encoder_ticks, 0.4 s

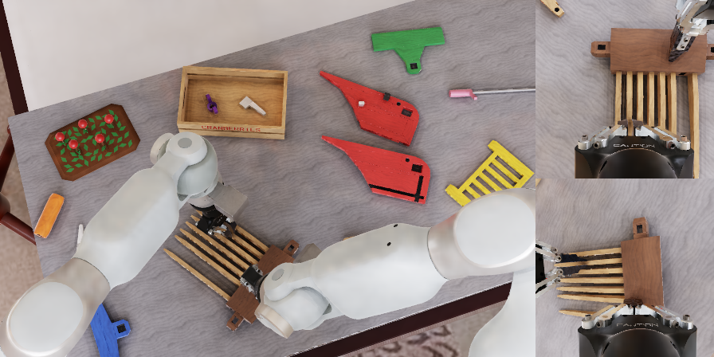R joints 53 68 -107 116 -137 34 15, 413 -15 123, 29 20 -94, -78 -52 -35, 0. L joints -35 -79 85 -59 -25 -9 70, 526 -3 101, -19 -15 -97, -63 78 1, 8. Camera 164 15 1458, 32 -8 -95, -25 -97 0
2647,2827,831,3365,493,2430,2213,0,1649,1148,3020,1372,1766,1944,2849,8

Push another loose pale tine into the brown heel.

2647,2827,830,3365,493,2430,2213,0,1648,1149,3022,1368,1764,1945,2847,23
